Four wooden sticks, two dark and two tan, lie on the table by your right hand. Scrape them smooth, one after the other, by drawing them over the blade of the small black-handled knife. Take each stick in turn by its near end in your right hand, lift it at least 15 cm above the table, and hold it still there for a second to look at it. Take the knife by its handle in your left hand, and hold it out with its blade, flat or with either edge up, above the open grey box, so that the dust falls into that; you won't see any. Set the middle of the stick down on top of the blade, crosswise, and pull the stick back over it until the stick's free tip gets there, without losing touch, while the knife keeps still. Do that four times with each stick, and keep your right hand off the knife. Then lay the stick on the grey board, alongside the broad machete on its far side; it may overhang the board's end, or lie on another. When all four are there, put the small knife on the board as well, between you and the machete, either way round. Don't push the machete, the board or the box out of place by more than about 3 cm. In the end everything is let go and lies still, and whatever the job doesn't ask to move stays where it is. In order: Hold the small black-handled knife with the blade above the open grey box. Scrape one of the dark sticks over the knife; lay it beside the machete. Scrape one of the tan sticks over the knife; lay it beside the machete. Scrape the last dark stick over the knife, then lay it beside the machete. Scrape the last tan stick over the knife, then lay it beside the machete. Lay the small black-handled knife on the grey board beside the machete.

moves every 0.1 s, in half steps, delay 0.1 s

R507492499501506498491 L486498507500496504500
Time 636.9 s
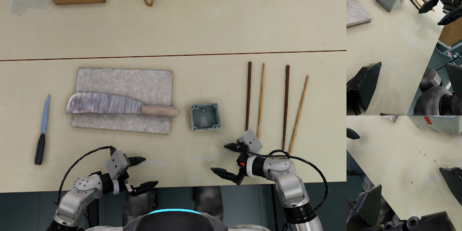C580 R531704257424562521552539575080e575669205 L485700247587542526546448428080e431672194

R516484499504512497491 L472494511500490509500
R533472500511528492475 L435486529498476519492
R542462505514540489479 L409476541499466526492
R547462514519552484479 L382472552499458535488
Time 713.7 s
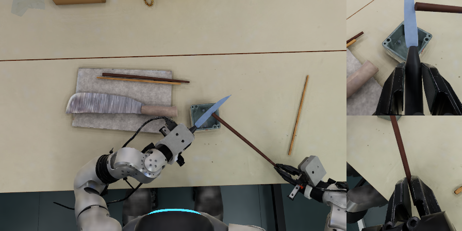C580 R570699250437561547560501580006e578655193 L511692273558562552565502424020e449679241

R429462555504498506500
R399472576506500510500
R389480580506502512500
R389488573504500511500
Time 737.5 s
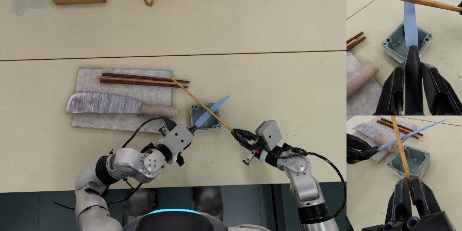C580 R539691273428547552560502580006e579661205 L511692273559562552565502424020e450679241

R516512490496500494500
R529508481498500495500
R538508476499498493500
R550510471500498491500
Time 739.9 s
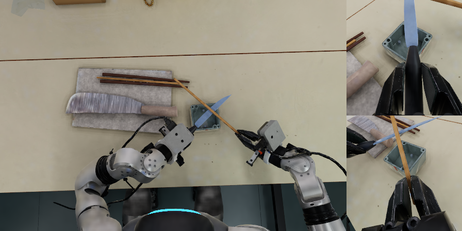C580 R540691274431551552559499580006e581657206 L511692273559562552565502424020e450679241

R490530502496500498500
R507524495495500496500
R518512491496500494500
R532512480496500494500
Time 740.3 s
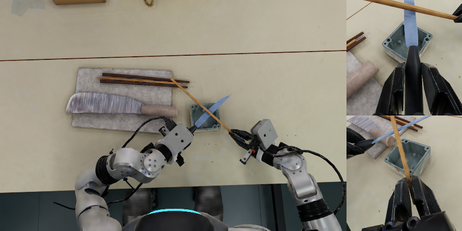C580 R539694273431551551560503580006e580659206 L511692273559562553565502424020e450679241

R540510477497500492500
R549512472500498491500
R553512468499498488500
R559516464499498488500
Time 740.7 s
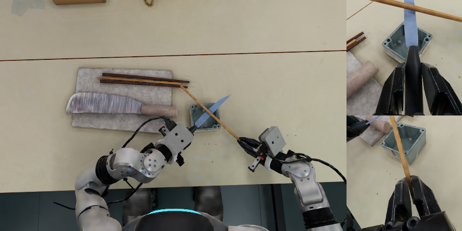C580 R547697267433556549560503580006e580657202 L511692273559562553565502424020e450679241

R560518462498498490500e492498470
R563518461498498490500
R566520459497498488500
R564518460497498488500
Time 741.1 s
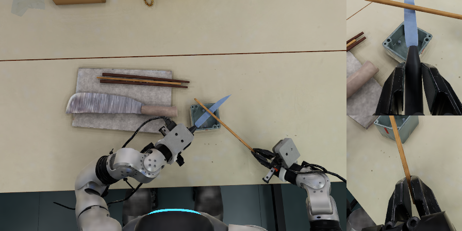C580 R557701259435560547560502580006e579655197 L511692273559562553565502424020e450679241

R561516460496500489500
R552510465495500491500
R547506467495500491500
R529486481496498494500
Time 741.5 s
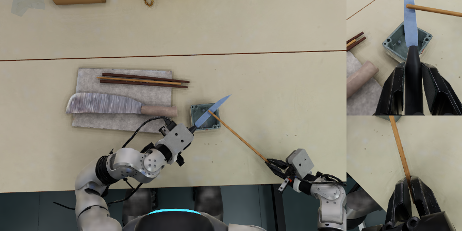C580 R567703253439565545560501580006e578653194 L511692273559562553565502424020e450679241

R513466491
R504470497
R499482502
R501494503
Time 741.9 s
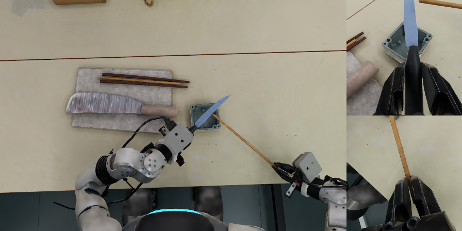C580 R568699252440566545560500580006e579651193 L511692273559562553565502424020e450679241

hold
hold
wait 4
R494484508 L485500499500502500490
R485468517502500501500 L472500498500506500490
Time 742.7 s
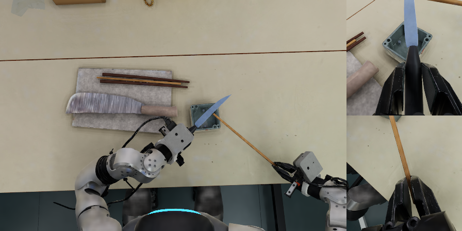C580 R568698252440566544560501580006e579651194 L511692273559561552565502424020e448679240

R472460553513492504500 L456498494501510498490
R466462586524486509500 L447498495503512499490
R465476596527482513500 L443496495503512499490
R471490588523484513500 L447494495502512496490
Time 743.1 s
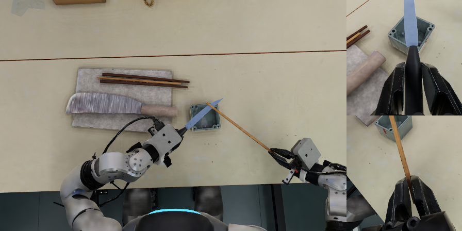C580 R561690268432555548552491585006e580654203 L501693271563562547559501419020e438675234

R463500582518482509500 L448492497502512496490
R455504580516480503500 L450492498504512497490
R429512579511478490500 L445492498504512495490
R408514580508476479500 L441490498504514495490
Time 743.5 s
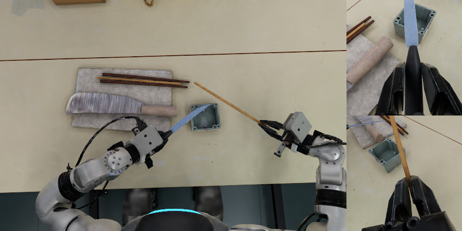C580 R551687285425548545541480589006e579660219 L491693269567562540552498415020e428668225

R387518570501478465500 L431488500506516496490
R374520559498480457500 L426488502508516497490
R368526548496482452500 L417488502508518497490
R369524551496484452500 L411486502508520497490
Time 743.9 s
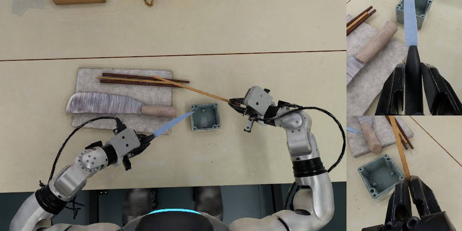C580 R530688295430561537525473593006e573661234 L480693267572560534545496411020e422661216

R376538551499484455500 L422486505510516498490
R381550554502484459500 L439486506509512500490
R402558551504486464500 L464490505506508501490
R420554551508488469500 L479496503
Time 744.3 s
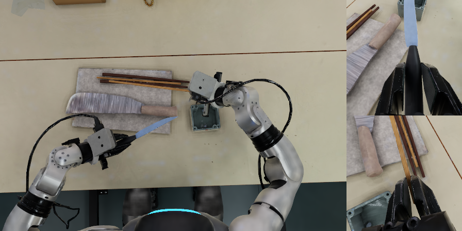C580 R505697304441576527506471596006e557662251 L469691267577557529537498407020e421657211

R459554536508494475500 L490500502
R484548524509496477500 L493502501
R499530517510498485500 L493502501
R494516513511496492500 L493500501
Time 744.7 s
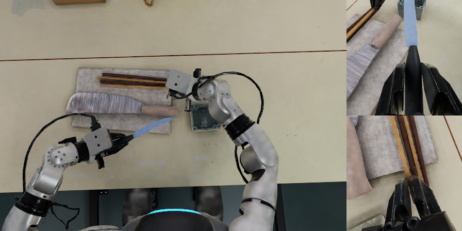C580 R502707307449582527503471596006e548664255 L468691267576558529537499407020e421656210

R492504512509496495500 L495500502
R491502509508496497500
R491494509508496497500
R489490508508494497500
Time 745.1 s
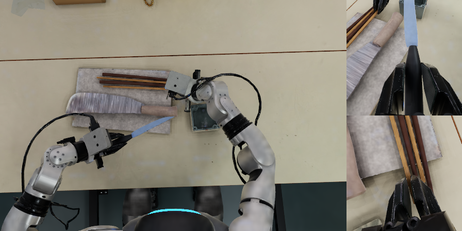C580 R502709307449582527503470595006e547664255 L468691267576558530537499407020e421656210

R490488506508494497500
R490488506508496497500
R490486506508496497500
R491486509508496497500
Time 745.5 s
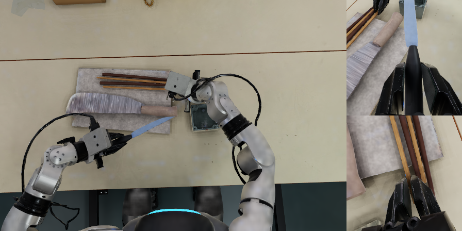C580 R502709307449582527502470595006e547664255 L468691267576558529537499407020e421656210

R492488507505496498500
R493490505
R496496503
hold
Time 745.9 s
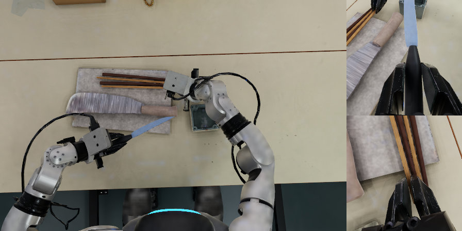C580 R501707308450582529501467595006e547664256 L468691267576558529537499407020e421656210

hold
hold
R498498499500500500514
R500498500500500500514
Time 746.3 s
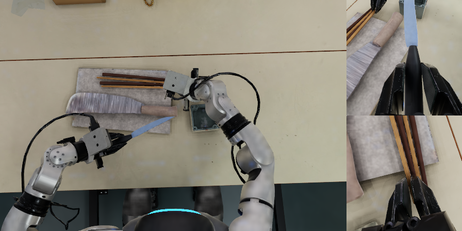C580 R501707308450582529501467594011e547664256 L468691267576558529537499407020e421656210

R504486497500500500508
R510472494
R520450490 L497502505505504504490
R526436488 L495504511509510509490
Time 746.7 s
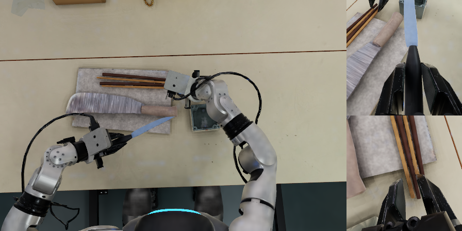C580 R504702307451582529500466594019e552661255 L468691268576558529535501406020e421656212

R549426477501500503510 L485512522518524522490
R572422466498500504510 L478520532526534533490
R594436456498498504525 L471528537532542540490
R598456449497498505520 L468534538533546542490
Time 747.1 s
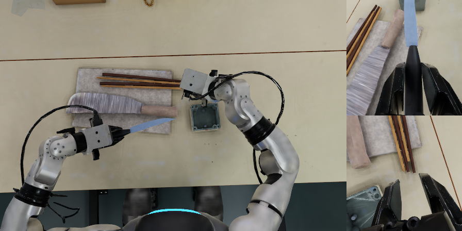C580 R520691302452583530501467594042e563657250 L464693274570567524512523403020e422658218

R574472458500496504517 L470544535527540537490
R547476471502496505508 L472554531522532533490
R518484486502496505500 L479560521511518519490
R510492494 L486560515505510509490
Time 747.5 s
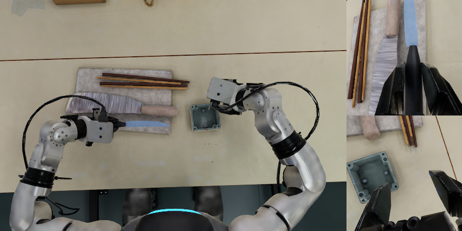C580 R528688297451582529499466594054e570655244 L460702280562575521490535407020e424662224

R502496496 L492546507
R505500498 L497530505
R505500498 L500516504
R505500498 L505510504
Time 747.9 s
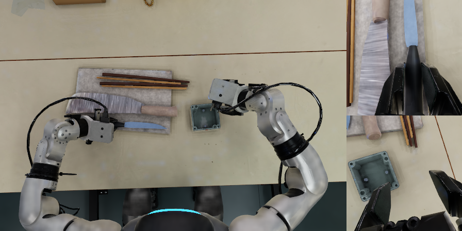C580 R528687297450582529499466594054e571655244 L459708280561576520488534407020e426665225

R504500500 L505504504
L505502504
L505500503
L505500503
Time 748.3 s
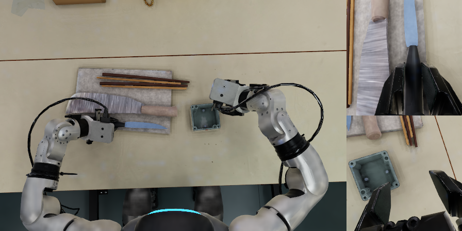C580 R528687297450581529500466594054e571655243 L459708280562576521489535407020e426666226

L505500503
L504500502
L504500502
L504500502
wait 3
L502500501500500500514
L502500501500500500509
L500500500500500500506
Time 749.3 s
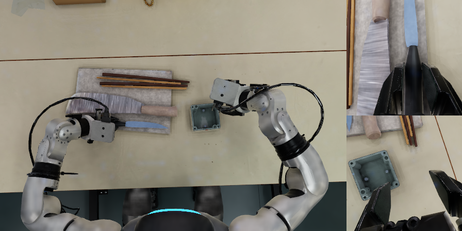C580 R528687297450581529500466594054e571655243 L460708281562575522489536407029e426666226

L499500497
L499500497
hold
L497482496
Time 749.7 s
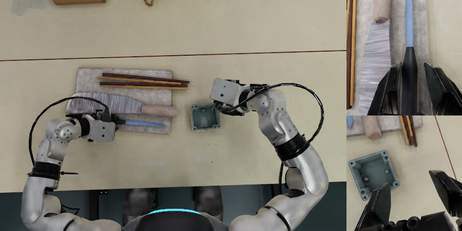C580 R528687297450581529500466594054e571655243 L460708281562575522489536407029e426665226

L495466497
L491434491501498498513
L488410488502498496513
L492412485503498495514
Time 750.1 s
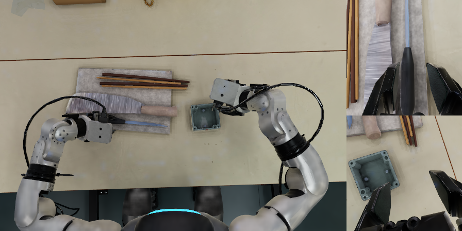C580 R528687297450581529500466594054e571655243 L457700278560577520488534407040e424661224

L499426488503498495509
L500454496
L501474503
L500488504
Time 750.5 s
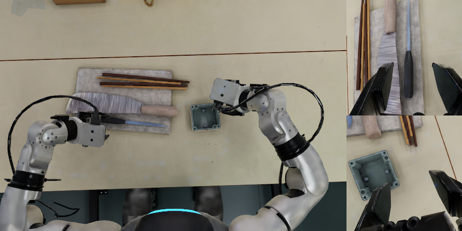C580 R528687297450581529500466594054e571655243 L457692276561576520488534407049e421655221

L498490504
L497492505
L497492505
L497494505
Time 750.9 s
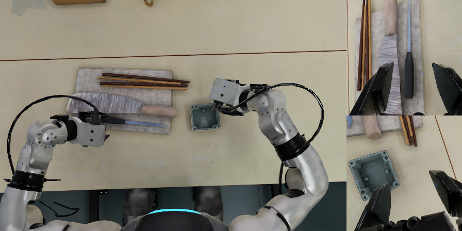C580 R528687297450581529500466594054e571655243 L457691276562576520489534407049e421654221

L498494504
L498496504
hold
hold
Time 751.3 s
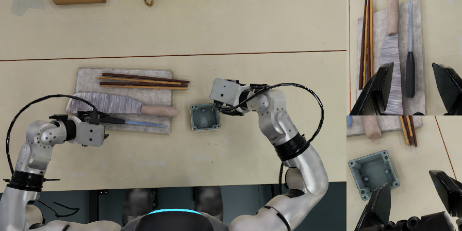C580 R528687297450581529500466594054e571655243 L457691277562576521489535407049e421654221

hold
hold
hold
hold
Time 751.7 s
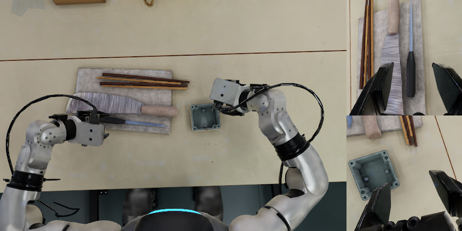C580 R528687297450581529500466594054e571655243 L457691277562576521489535407049e421654221

hold
hold
hold
hold
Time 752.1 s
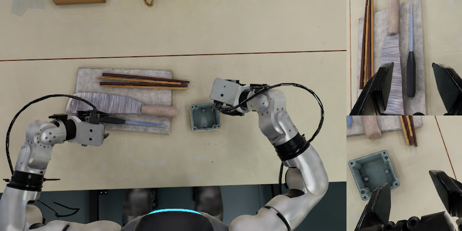C580 R528687297450581529500466594054e571655243 L457691277562576521489535407049e421654221

hold
hold
hold
hold
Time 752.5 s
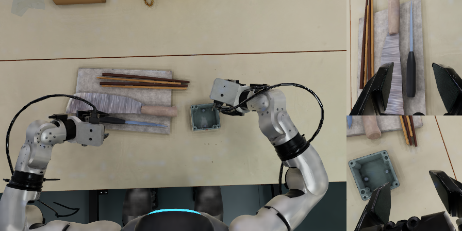C580 R528687297450581529500466594054e571655243 L457691277562576521489535407049e421654221

done
